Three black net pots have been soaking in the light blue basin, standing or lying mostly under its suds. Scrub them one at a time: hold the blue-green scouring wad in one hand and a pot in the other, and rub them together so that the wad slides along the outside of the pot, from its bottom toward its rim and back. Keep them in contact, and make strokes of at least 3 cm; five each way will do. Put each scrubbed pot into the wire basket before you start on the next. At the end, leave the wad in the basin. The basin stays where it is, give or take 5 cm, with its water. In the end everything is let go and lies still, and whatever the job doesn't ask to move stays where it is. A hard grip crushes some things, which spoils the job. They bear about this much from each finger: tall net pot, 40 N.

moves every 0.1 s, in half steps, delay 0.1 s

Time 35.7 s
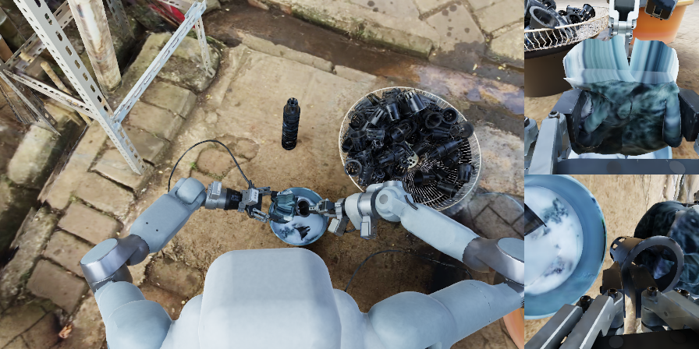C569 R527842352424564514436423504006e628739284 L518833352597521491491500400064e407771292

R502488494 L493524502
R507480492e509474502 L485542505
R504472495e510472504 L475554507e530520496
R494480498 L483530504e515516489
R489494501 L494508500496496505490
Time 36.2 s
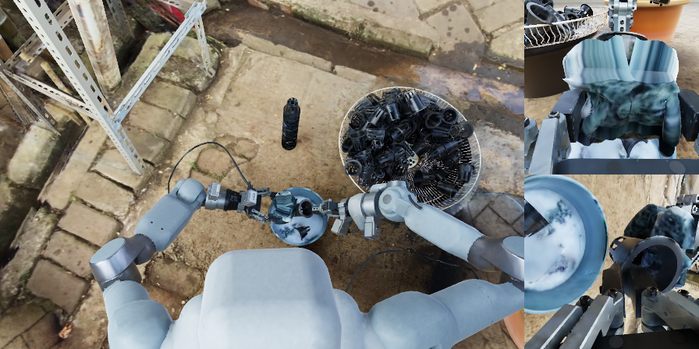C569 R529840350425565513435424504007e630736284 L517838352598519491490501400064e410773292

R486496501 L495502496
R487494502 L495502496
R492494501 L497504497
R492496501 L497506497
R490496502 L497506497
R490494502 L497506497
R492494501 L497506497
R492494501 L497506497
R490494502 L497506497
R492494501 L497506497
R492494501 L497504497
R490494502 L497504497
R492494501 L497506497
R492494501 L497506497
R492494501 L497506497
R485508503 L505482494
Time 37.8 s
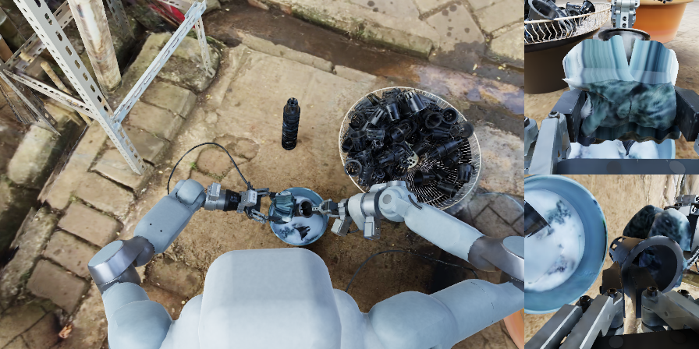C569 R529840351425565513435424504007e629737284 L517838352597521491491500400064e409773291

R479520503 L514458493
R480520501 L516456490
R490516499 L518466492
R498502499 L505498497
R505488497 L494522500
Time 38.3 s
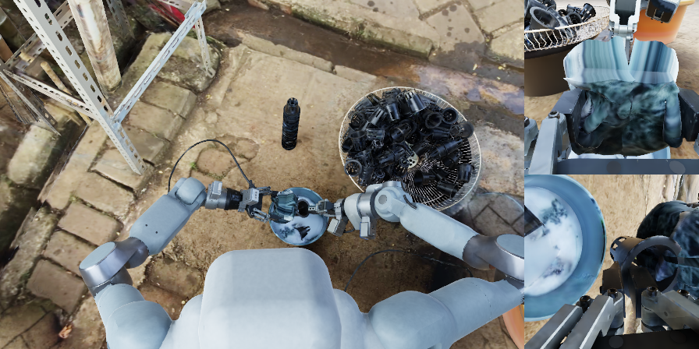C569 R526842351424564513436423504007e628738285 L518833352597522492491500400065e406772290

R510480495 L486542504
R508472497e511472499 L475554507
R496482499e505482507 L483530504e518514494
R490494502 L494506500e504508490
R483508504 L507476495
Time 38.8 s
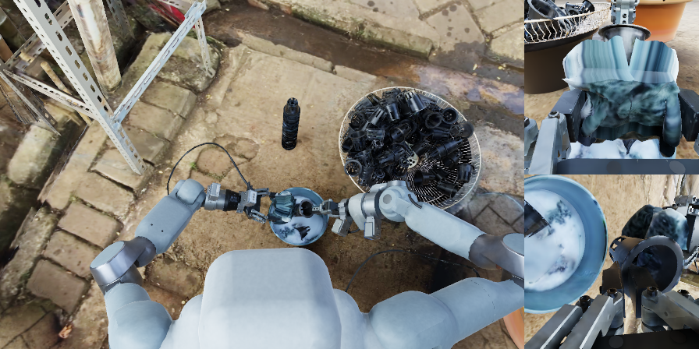C569 R529840350425565513435424504007e629735285 L516839352597521491491500400065e410774290

R479520506 L515456492
R482522503 L519454490
R490518499 L516468490
R500502497 L505498497
R507488495 L494524500
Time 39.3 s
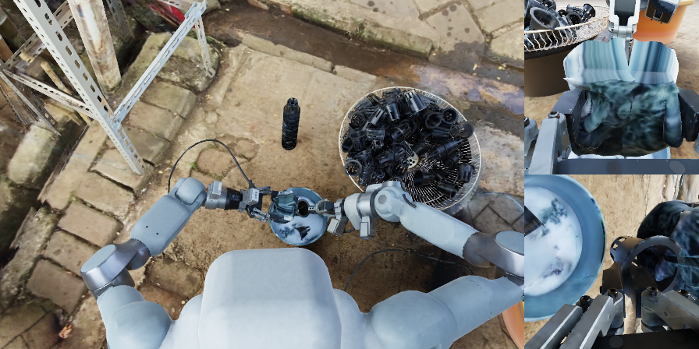C569 R526842351424564513436423504007e628737287 L518833352597522492492499400065e407773289

R511480494 L486542504
R507472495e510474498 L475554507
R496482499e503482505 L483530504
R490494502 L494508500e504506493
R483508504 L504478495e488502484
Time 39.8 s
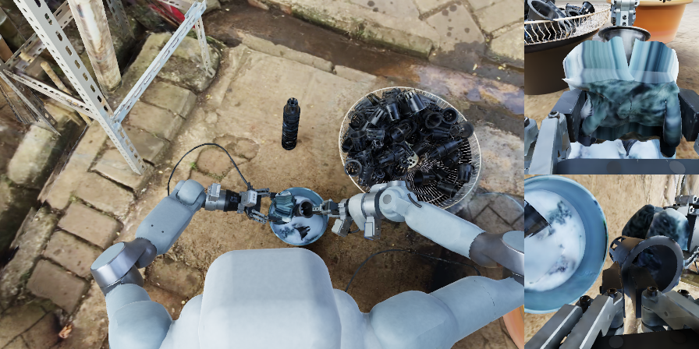C569 R529840350425565513435424504007e629734286 L517838352597521491491500400065e410775290

R478520504 L514456493
R482520503 L518456492
R492516501 L518468492
R500502497 L504500495
R504490495 L493524499
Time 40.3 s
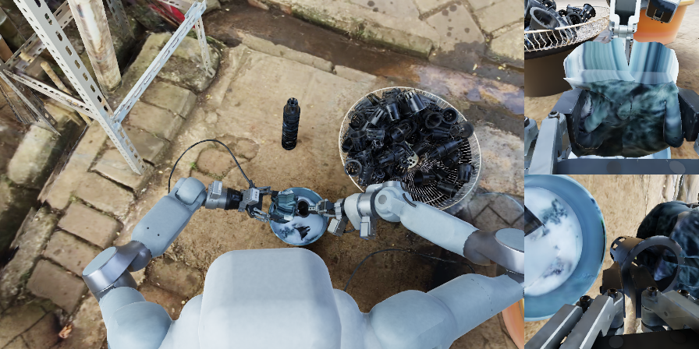C569 R526842351424564513436423504007e628735288 L518833352597522492491500400065e408775288

R510480495 L486542504
R508472497 L478554507
R497482500 L483530504
R490494502 L494506500
R482508506e491502519 L504478495
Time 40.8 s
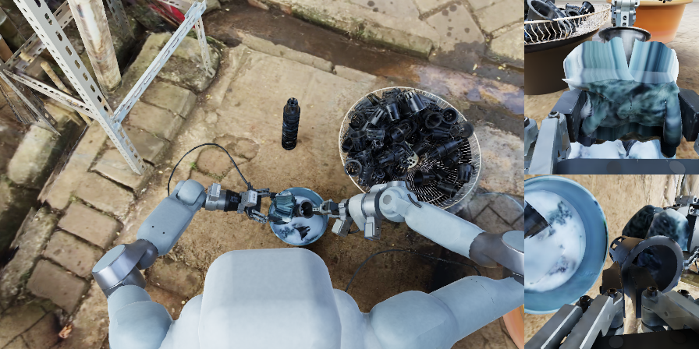C569 R529840350425565513435424504007e629734287 L517838352598520491491500400065e411776289

R479520506e485510524 L515458492
R485520503 L519456490
R492514501 L516468490
R498502499 L504500495
R505490497 L494524498
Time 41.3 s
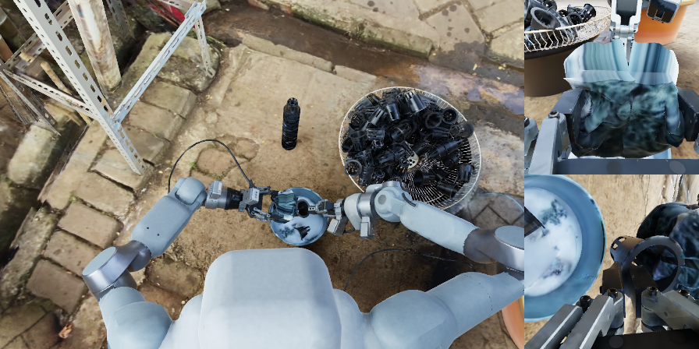C569 R526842351424564513436423504007e628734289 L518833352597522492492500400065e408775288

R511480496 L487542502
R510472498 L478554504
R497480500 L482534503
R490494502 L494508500
R483508507 L505478497e486500485
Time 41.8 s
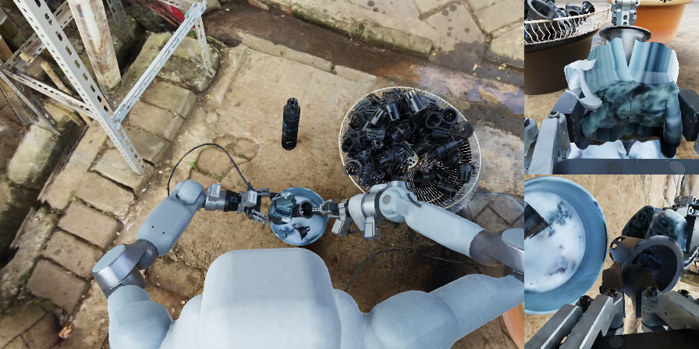C569 R529840350425565513435424504007e629733288 L517838352598520491491500400064e411776289

R478520507 L515456492e479498482
R482520506 L519454490
R490514502 L516466490
R498500499e499492507 L504500495
R505488497e506482502 L496524499
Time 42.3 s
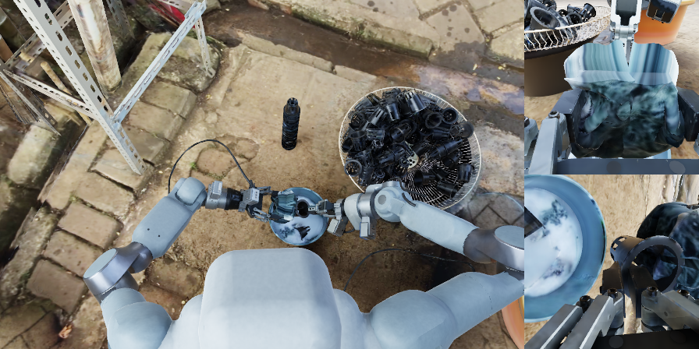C569 R526842351424564513436423504007e628734289 L518833352597522492491500400064e409775287

R510478498 L487542502
R508472499 L476554506
R497480500 L482534503
R490494502 L494508500
R483508504 L505478494
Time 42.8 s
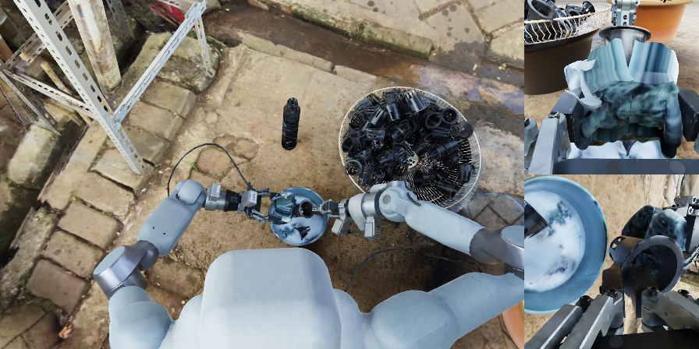C569 R529840350425565513435424504007e629732289 L517838353598520491491500400064e412776288

R478520504 L515456492
R485522503 L520456489
R492516501 L518468489
R498500499 L504500495
R505488497 L493524499
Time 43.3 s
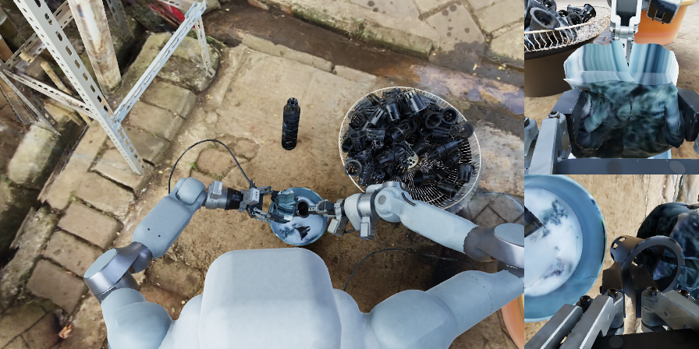C569 R526842351424564513436423504007e628733290 L518833352597522492492500400064e409776287

R510478498 L487542502
R508472499 L476554506
R497482500 L468526504
R490494502 L463494503
R490498505 L470488501
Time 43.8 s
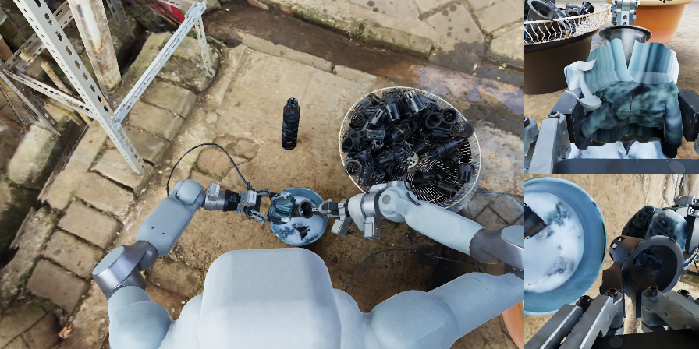C569 R527839350424563513436423504007e629731289 L514838352597521491491500400064e412776288

R503504505 L487494502
R513510503 L496498502
R513510503 L496498502
R513510503 L496498502
R513510503 L495500503
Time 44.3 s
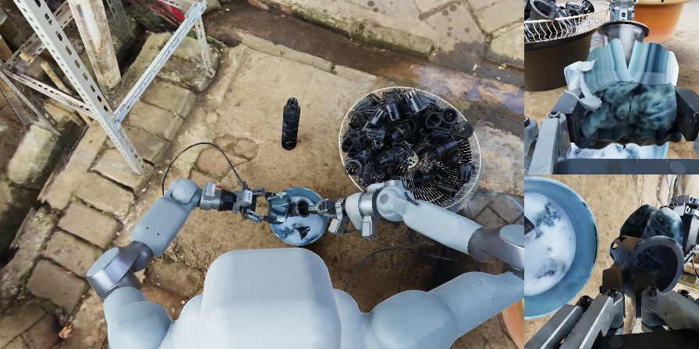C569 R526838350423563513437422503007e629732289 L513837352597521491491500400064e409776287

R513510503 L495500503
R511508502 L495498503
R507506501 L495498503
R506506500 L495498503
R506504500 L495500503
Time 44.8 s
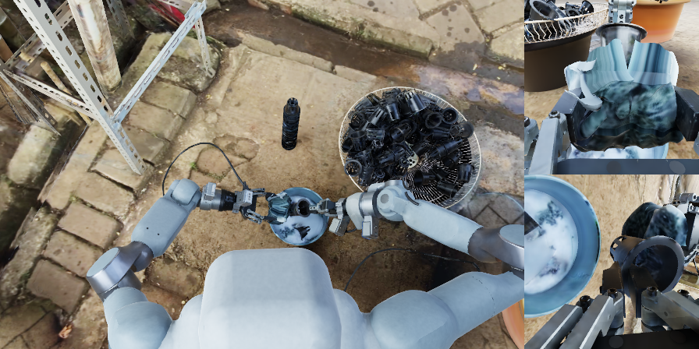C569 R527839351424563513437423503007e629732289 L513837352597521491491500400064e409776287

R506504500 L493500505
R506504500 L493500505
R506504500 L493500505
R506504500 L495500506
R506504500 L495500506
R504504498 L496498505
R503502500 L497498503
L497498503
L497498503
R528500498497502497500 L475484505497498497504
R554498499497504495500 L449472506495498496500
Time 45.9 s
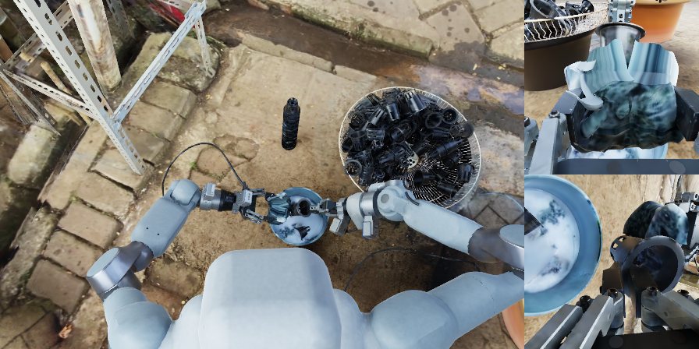C569 R529839350424564513436423504007e630729287 L512836352598520491491499400064e408775286

R583470514488518487500 L438464507481492491500
R594444523480530480500 L444454504466488487500
R593420533478536476500 L456460496459488483500
R584414531475538473500 L463462497459486483500
R584414531475536473500 L467466495458486482500
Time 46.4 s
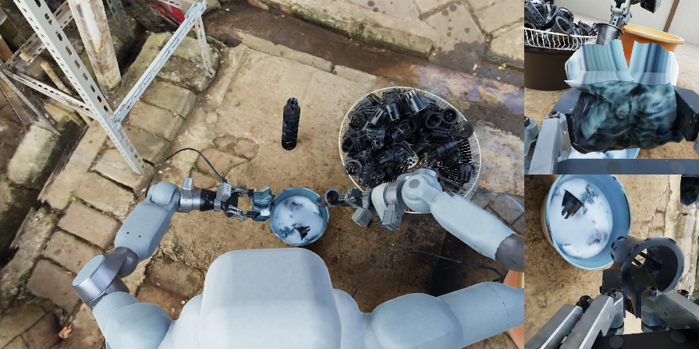C569 R554827356443581517428442537007e636719278 L499825353600506497499471404064e402774281

R586416532477536475500 L466466494458486482500e471492472
R599428530477536475500 L467466495459486483500e468490470
R607436529478536476500 L468470491461488484500
R618456526480534477500 L477474493469490487500
R625470521481530479500 L483478496477492490500
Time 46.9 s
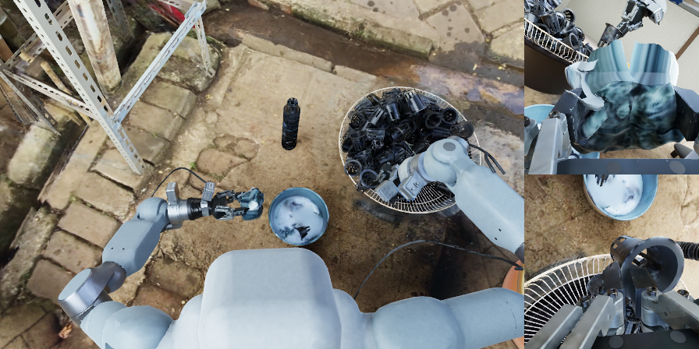C569 R577811361466593512434467568007e638712274 L492817352599492508502441419064e396773274

R630496509484526481500e501508493 L490486499488496495500
R628512505489522485500e502512489 L496496499
R627532491491518489500
R627540488491516492500
R612548486491514492500
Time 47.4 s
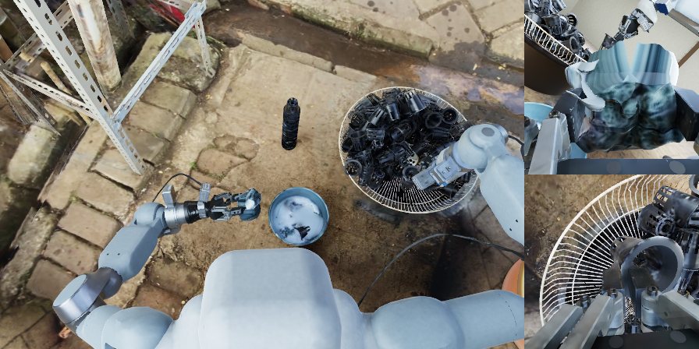C569 R612814362482598506446485583007e638713273 L490815352599489512502435424064e394772271

R600552486491512492500 Le494492510
R558564492495506496500 Le492490512
R531574495
R507564492
R502548494
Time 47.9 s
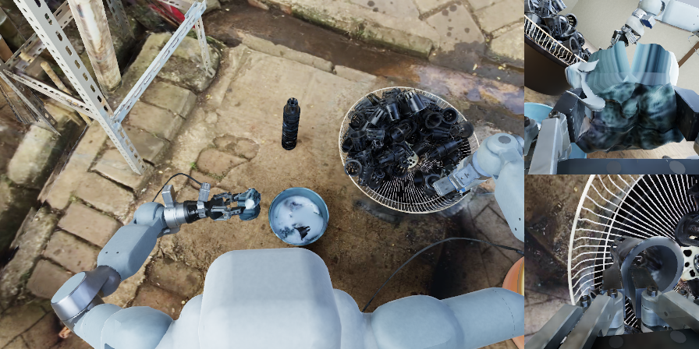C569 R626827360486599504450489586007e637715275 L490815352599489512502435424064e393771272

R500534497
R498530496
R497516497497500500519
R497508497497500500519
R496504499498500499515
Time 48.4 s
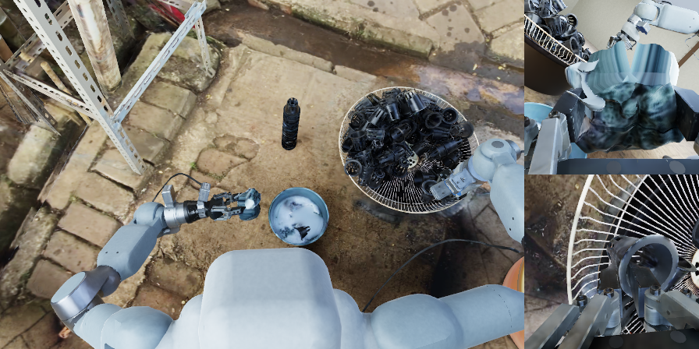C569 R627833360486599503451491587021e637717277 L490815352599489512502435424064e393771272

R496502499500500500505
R494502500
R496502499
R497502497
R496502499
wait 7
R474490496498498499500
R450478494497498497500
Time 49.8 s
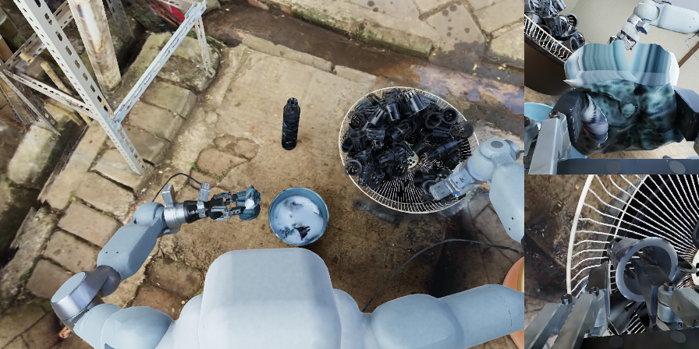C569 R625833359487599502451492587025e637717277 L490815352599489512502435424064e393771272

R412462492497498495500
R392450491497500495500
R369450489497496497500
R370458488497496495500
R364476488495496493500
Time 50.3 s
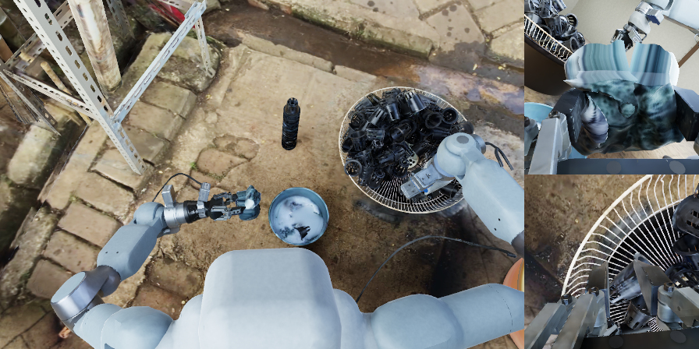C569 R599824356492600498451498587025e635718281 L490815352599489512502435424064e393771272

R363488487495496493500
R367508485495496493505e469542560
R371524484495496493505e461548567
R377546483495498496509
R386558485495498496507
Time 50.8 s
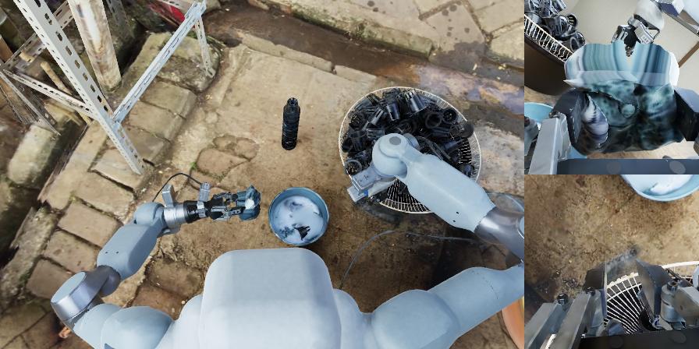C569 R566827353499600494450504586031e626727295 L490815352599489512502435424064e393771272

R399576482494498495510
R405586484494498495507
R412592485494500492510
R415594488495500493507e414550560
R423586491497500495508e419542551
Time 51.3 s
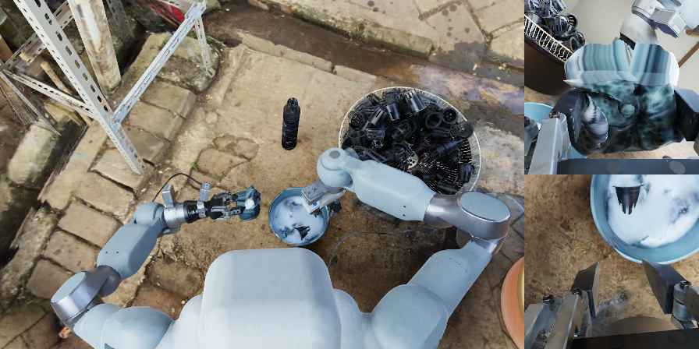C569 R539848349503599490449510585045e609740311 L490815352599489512502435424064e393771272

R437578493495502493505
R453558496497502495505
R469542497
R489522501
R500508500
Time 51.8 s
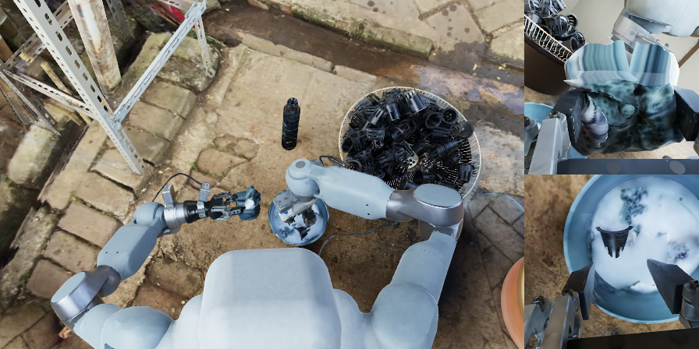C569 R528861348506599488449514585051e595748318 L490815352599489512502435424064e393771272

R506502502
R504502501
R504502501
R504500501
R504500501
R504500501
R504500501
R504500501
R504500501
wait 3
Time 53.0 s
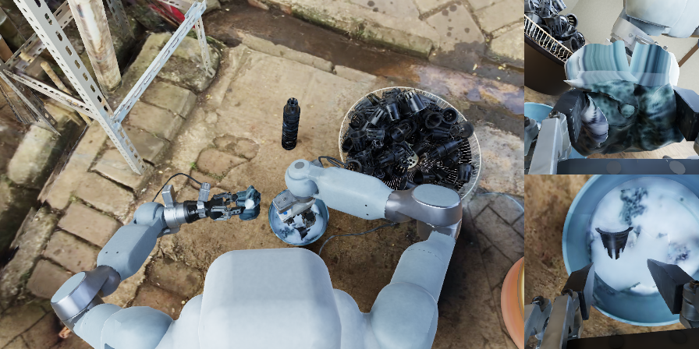C569 R528861348506599488450514585051e594750317 L490815352599489512502435424064e393771272

hold
R503532497
R505564494
R507586485
R506592487
R506576490
R506560490
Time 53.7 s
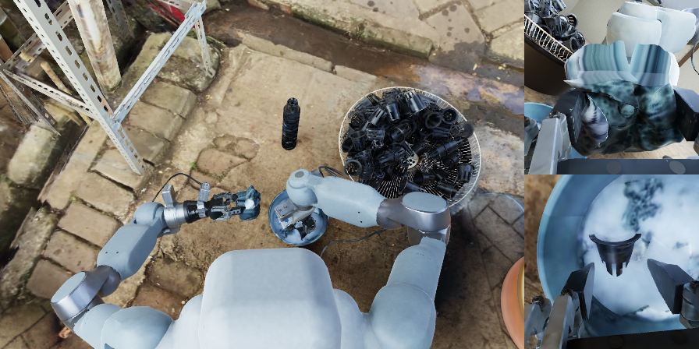C569 R530880346506599488450514585051e590756315 L490815352599489512502435424064e393771272

R502542494
R500532494
R498516499498498499460
R497506500500498500460
R494500500500500500460
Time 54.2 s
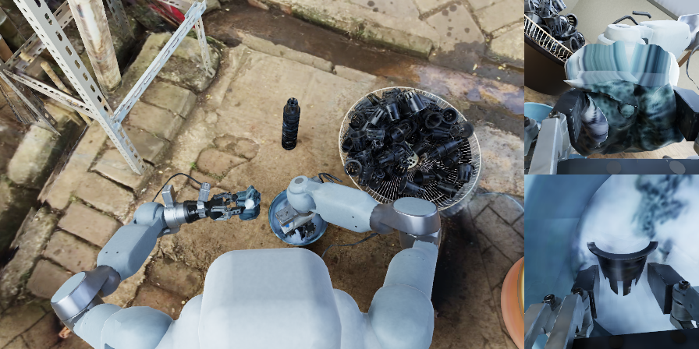C569 R531886345507599487450515585039e587760314 L490815352599489512502435424064e393771272

R494500500500500500461
R497500500500500500461
R497500500499500502461
R497500500
hold
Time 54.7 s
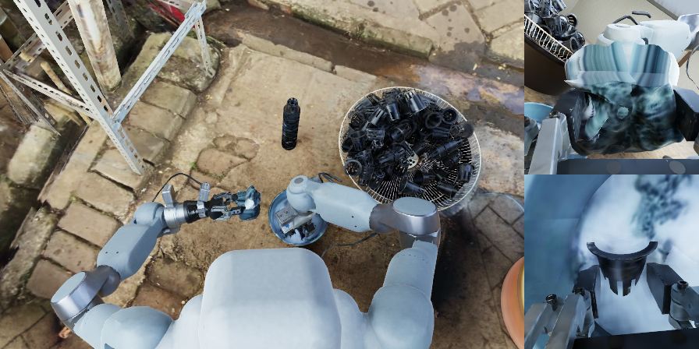C569 R531886345507599487450515585039e587759314 L490815352599489512502435424064e393771272

R497500500
R497500500
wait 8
R495472503 L503504500498500499500
R493444508 L506508500497498497500
R493416515499504504490 L511512496494496498500
R494404516496508507490 L515516495491496498500
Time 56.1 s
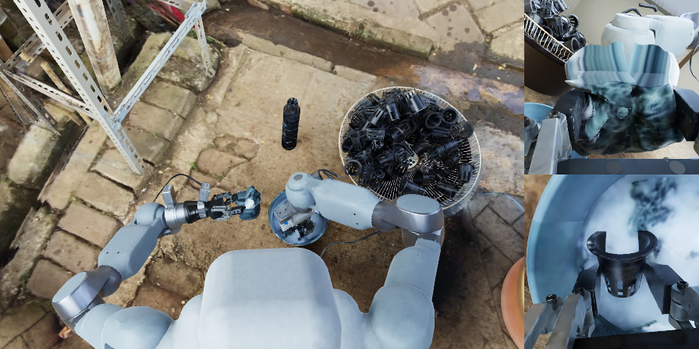C569 R529877345505599485450515585039e591756314 L491816352598489514503433426064e394772272

R490410515485526524490 L517518493490496496500
R484422512476542537490 L521520494490496496500
R498436517472548539490 L522524493489496498500
R498444514470548540490 L524522494487494497500
R498446514470550540490 L524520494490496496500
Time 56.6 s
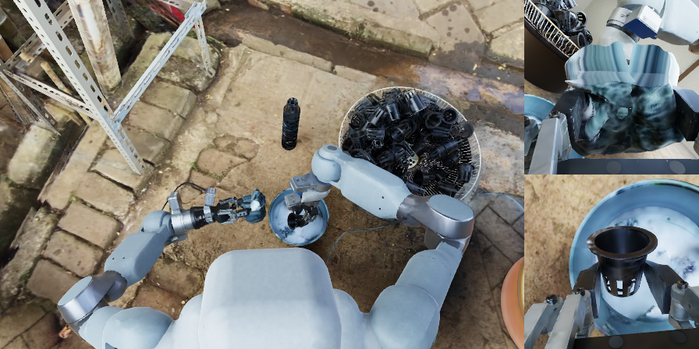C569 R523857348467589469474523594039e602753309 L495821352597488519505427432064e396774270

R502448513469550539490 L525518493493496496500
R501450511469550539490 L522516496491496498500
R499452513470550540490 L521514494493498499500
R501452511469548542490 L524508497494498498500
R501452508467548541490 L527506497
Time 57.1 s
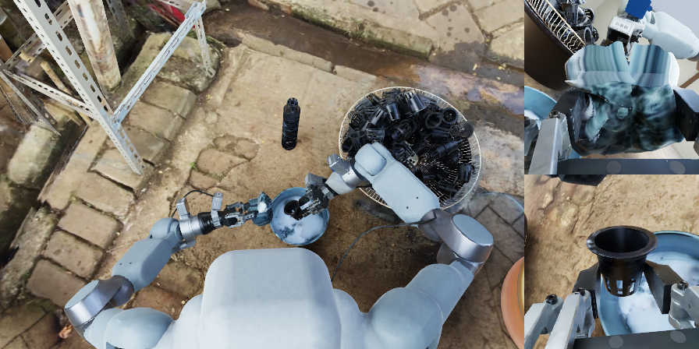C569 R520841350423557472502546589039e609757297 L500824351597488523506423437064e399777268

R501450511469548539490 L527508494
R501448508469548539490e523518440 L524506497498500499500
R499452507470544538490e521514442 L523504498
R496456502473538535490 L523504498
R494466500479528524490 L521502497
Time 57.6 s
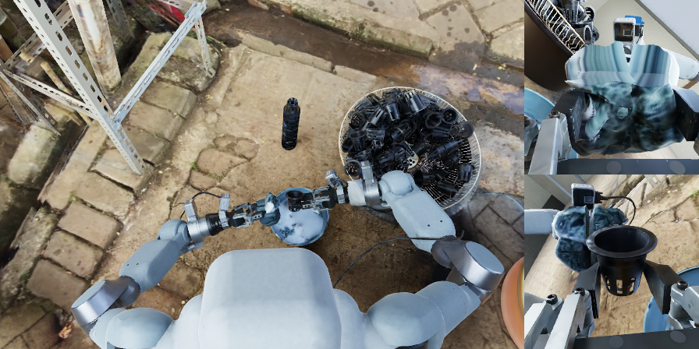C569 R518827354402520499514572568039e613762284 L505825351596487524505422438064e402779268

R497474497486518517490 L518502497
R501484498493508508490 L514500499
R503496497 L513500498
R503498500 L508500499
L507500498
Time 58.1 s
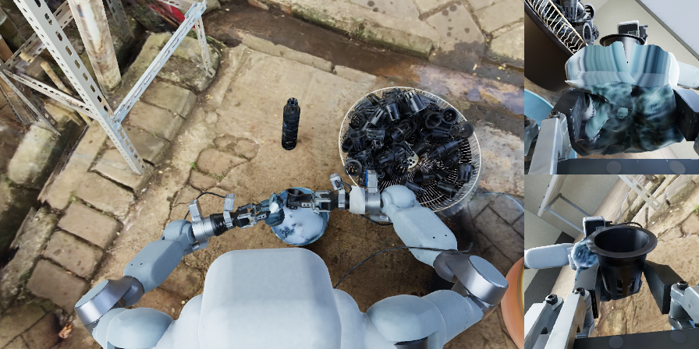C569 R517824353401513506514577562039e615764279 L508826351596487524505422438064e403780269

R503498500 L504500498
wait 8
L510498501497500500490
L519498503
L523496504497500500490
L523498504
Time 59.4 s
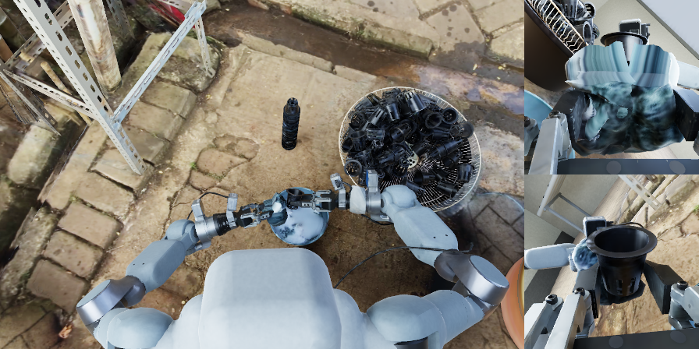C569 R517824353401513506514577562039e615763278 L511826351596488524505421439064e404780269

L513496503
L504496501
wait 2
L504498501
L507498501
L507498501
L506498500
